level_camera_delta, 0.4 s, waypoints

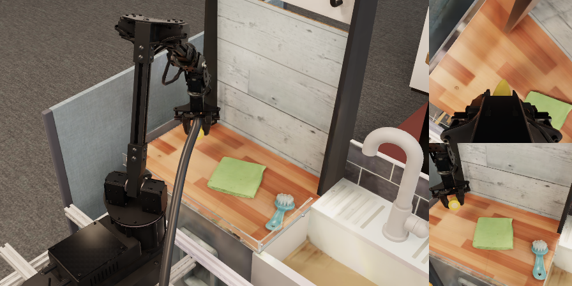R -37 713 991, 1 100 0, 100 -1 -1, 27. Camera 778, 0 60 80, 100 0 0

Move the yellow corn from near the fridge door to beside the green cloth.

R528520511498501501473
